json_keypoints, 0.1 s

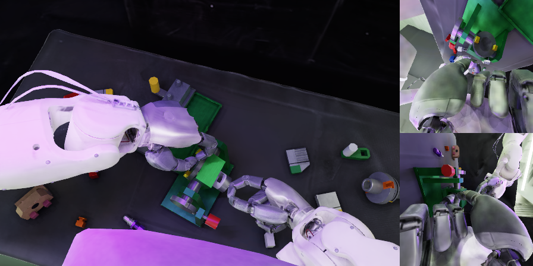R 347 -16 130, -16 96 -22, -67 5 74, 0, tips -35 -93 188, -35 -95 192, -21 -75 99, -2 -79 93, 15 -87 82. L 389 54 176, -11 -33 -94, 87 -49 7, 0, tips -37 93 188, -38 98 190, -20 75 102, 0 77 95, 19 83 84. Camera 187 3 796, 38 9 -92, 24 -97 0
{"right": {"points": [366.0, -131.1, 156.2, 353.5, -16.1, 123.0, 340.0, -15.0, 137.7], "thumb": [-35.4, -92.6, 188.2], "index": [-35.4, -95.1, 191.5], "middle": [-21.0, -75.3, 98.9], "ring": [-2.2, -78.8, 92.5], "little": [14.7, -87.0, 81.6]}, "left": {"points": [402.1, 94.3, 288.7, 397.2, 49.3, 177.1, 379.8, 59.1, 175.7], "thumb": [-36.7, 93.3, 188.1], "index": [-38.3, 98.5, 189.5], "middle": [-19.7, 74.8, 101.9], "ring": [0.3, 76.7, 95.5], "little": [18.7, 83.1, 84.4]}}

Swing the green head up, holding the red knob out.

{"right": {"points": [370.6, -129.9, 157.8, 358.3, -14.6, 125.3, 344.5, -13.8, 139.8]}, "left": {"points": [402.0, 94.3, 288.7, 397.2, 49.3, 177.1, 379.9, 59.1, 175.7], "thumb": [-36.7, 93.2, 188.2], "index": [-38.3, 98.6, 189.6]}}
